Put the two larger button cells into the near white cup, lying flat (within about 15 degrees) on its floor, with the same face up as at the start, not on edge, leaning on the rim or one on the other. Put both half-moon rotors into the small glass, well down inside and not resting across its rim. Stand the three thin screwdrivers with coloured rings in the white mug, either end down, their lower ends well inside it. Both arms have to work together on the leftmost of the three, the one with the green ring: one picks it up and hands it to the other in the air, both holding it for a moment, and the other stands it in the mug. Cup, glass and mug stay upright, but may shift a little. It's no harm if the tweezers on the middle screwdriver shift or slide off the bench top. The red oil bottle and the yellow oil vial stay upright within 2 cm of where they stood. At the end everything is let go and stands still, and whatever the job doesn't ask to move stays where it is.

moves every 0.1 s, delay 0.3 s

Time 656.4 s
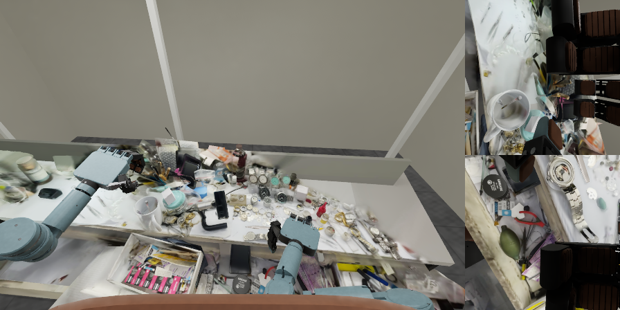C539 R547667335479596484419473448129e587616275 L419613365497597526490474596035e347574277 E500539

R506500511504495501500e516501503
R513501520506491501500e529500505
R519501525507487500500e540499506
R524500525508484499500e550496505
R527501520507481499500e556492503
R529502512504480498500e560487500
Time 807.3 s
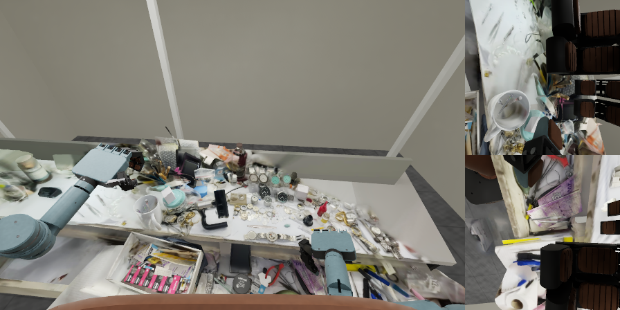C539 R574667318511590457429477433104e614618269 L419611365497597525489475596036e347569280 E500539

R501500498
hold
hold
hold
hold
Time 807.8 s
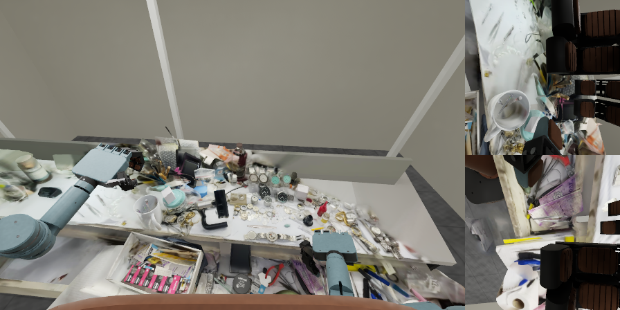C539 R574667317511590457429477433104e615619268 L419611365497597525489475596036e347569280 E500539

R500501498
R500501497
R501501497
R500501497
R500501498
R500501498
R500501497
R500500497
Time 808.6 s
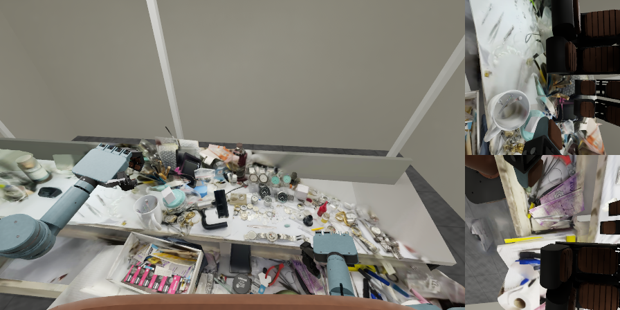C539 R575667316511590457429477433104e615619268 L419611365497597525489475596036e347569280 E500539

R501500497
R501501497
R500501498
hold
hold
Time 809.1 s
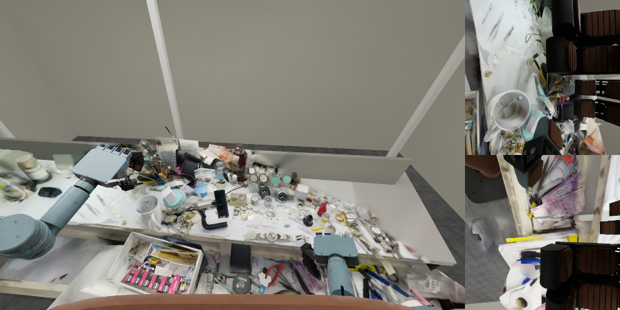C539 R575667315511590457429477433104e615619267 L419611365497597525489475596036e347569280 E500539

hold
hold
R500501498
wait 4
R500498500
R499495501
R499493501
R499492500
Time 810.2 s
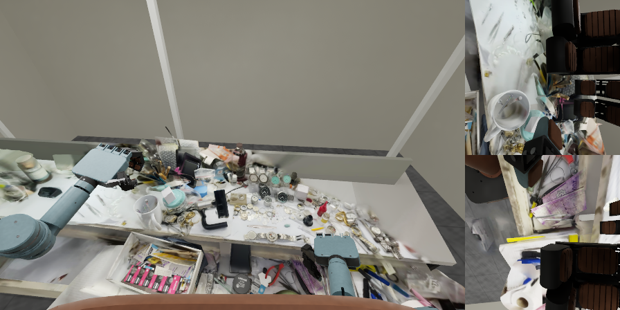C539 R575667315512590457429477433104e615619267 L419611365497597525489475596036e347569280 E500539

R500495500
hold
hold
hold
R500494500500500501472
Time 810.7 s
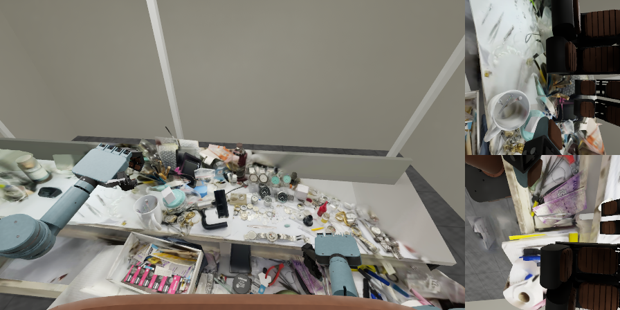C539 R575665314512589456429477433101e614619268 L419611365497597525489475596036e347569280 E500539

R500488500500500501472
R499482501500500500468
R499478501500500500472
R499484500
R499492500
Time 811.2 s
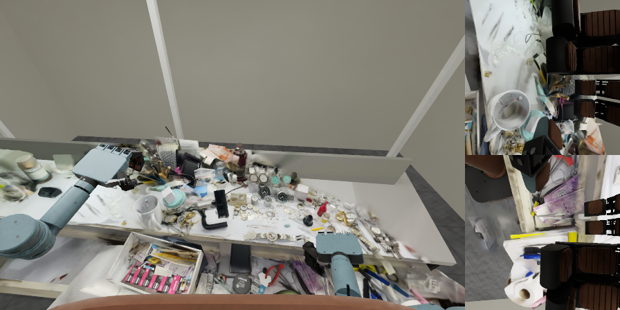C539 R575659314512589456429477433042e614618269 L419611365497597525489475596036e347569280 E500539

R499497500
hold
hold
hold
R502502502501501500500e501500500
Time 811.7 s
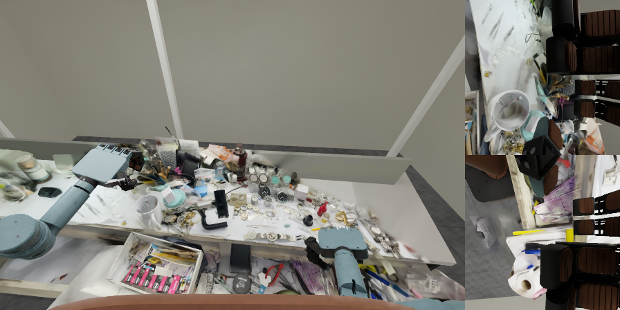C539 R575655314511589456429476434039e613618270 L419611365497597525489475596036e347569280 E500539

R505506506505502498500e501501499
R510511511509504495500e501501498
R515515515513505493500e501502497
R519515519517504492500e502502496
R521515521520501491500e503502495
R520513522522497490500e504503494
R517510521524493489500e503503494
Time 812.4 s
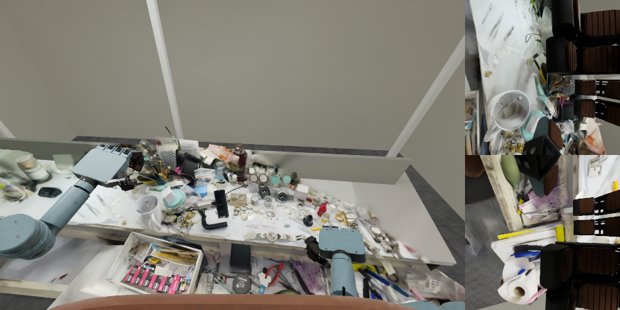C539 R580660321516595474423495436040e614618270 L419611365497597525489475596036e347569280 E500539

R512507518524488490500e503503494
R506505515522484490500e504503493
R501505510519481490500e504503493
R496505505515479491500e504503494
R493506501511480492500e504502494
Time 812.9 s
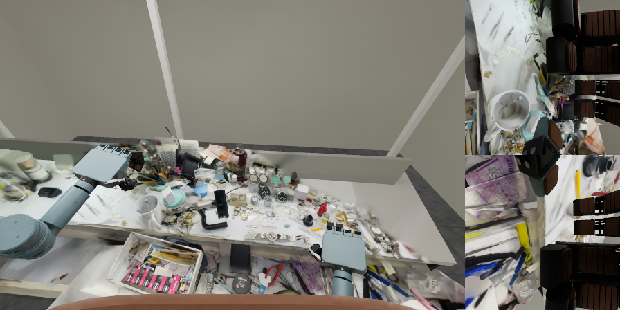C539 R586665332531593522437537431040e615620267 L419611365497597525489475596036e347569280 E500539

R493507498508482493500e502502495
R494506496506486495500e501502496
R496504497503492497500e500502497
R499502499501497498500e500501499
hold
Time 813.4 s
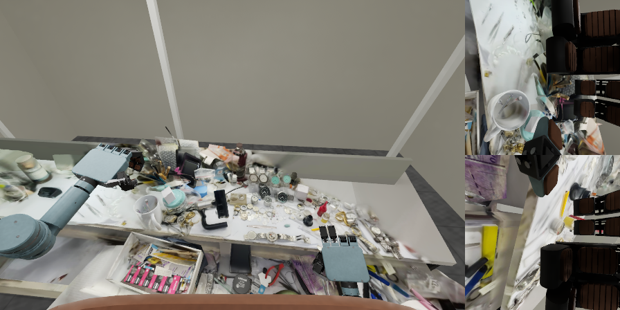C539 R583668333528582550468558425040e616621264 L419611365497597525489475596036e347569280 E500539

hold
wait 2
R500504499
R500506499
R500506499
R499506499
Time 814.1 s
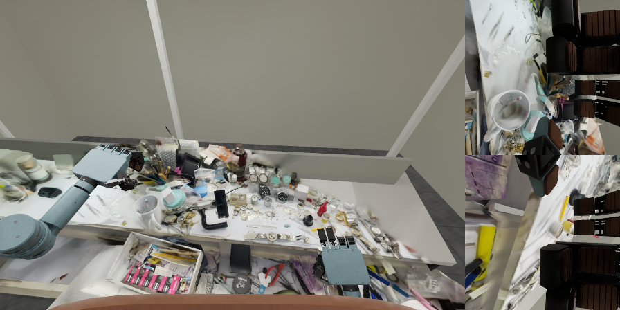C539 R583668333529580552471559425040e616621263 L419611365497597525489475596036e347569280 E500539

R499506499499500501500
R500505499
R500504499
R500504499
R500503500
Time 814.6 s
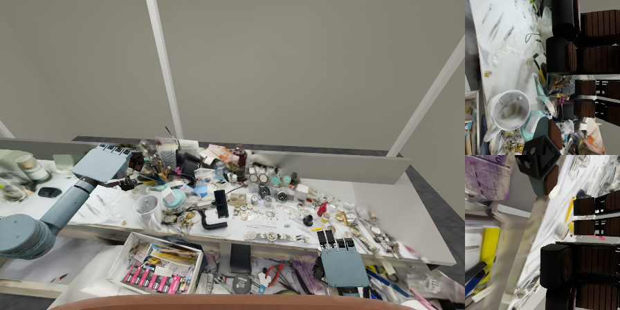C539 R583671332528581551471558424040e614623261 L419611365497597525489475596036e347569280 E500539

R500503500
R500503500
R500503500
R500503500
R500503500
